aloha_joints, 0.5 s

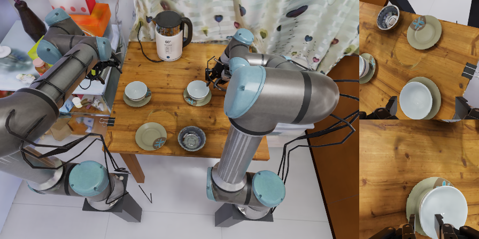R joints 85 -77 111 -123 -73 -5, 528 -137 113, 0 29 -96, 0 96 29, 33. L joints 88 -93 112 -107 -114 -25, 443 314 229, -5 -41 -91, -42 84 -35, 87. Camera -198 -11 981, 51 2 -86, 5 -100 1
[1.533, -1.619, 1.946, -1.864, -1.993, -0.443, 1.00, 1.487, -1.340, 1.941, -2.143, -1.276, -0.082, 0.38]

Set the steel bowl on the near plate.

[1.533, -1.619, 1.946, -1.864, -1.993, -0.443, 1.00, 1.486, -1.353, 1.942, -2.135, -1.276, -0.085, 0.37]
